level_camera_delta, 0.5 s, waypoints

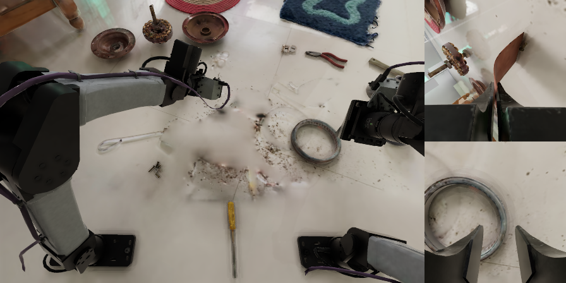R 383 481 243, 12 81 57, 98 0 -21, 41. L -108 483 458, 6 66 75, -18 75 -64, 3. Camera 551, 0 91 41, 100 0 0

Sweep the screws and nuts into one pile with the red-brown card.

R500500500500500500499 L470505395475494508497
